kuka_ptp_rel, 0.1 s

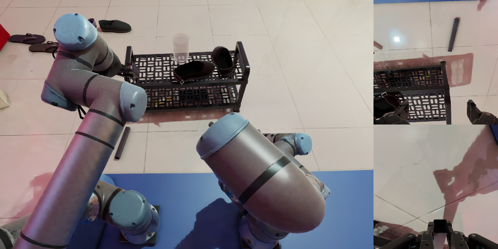R joints 40 -107 157 -130 -48 -108, 359 -175 76, 43 54 -73, -80 60 -3, 22. L joints 72 -126 112 -103 -81 -16, 376 291 435, 48 0 -88, -2 100 -1, 88. Camera -177 37 985, 56 3 -83, 5 -100 0

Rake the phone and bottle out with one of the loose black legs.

R: PTP_REL {A1 -0.07, A2 0.01, A3 0.01, A4 0.05, A5 -0.01, A6 -0.10}
R: GRIP(0.0)
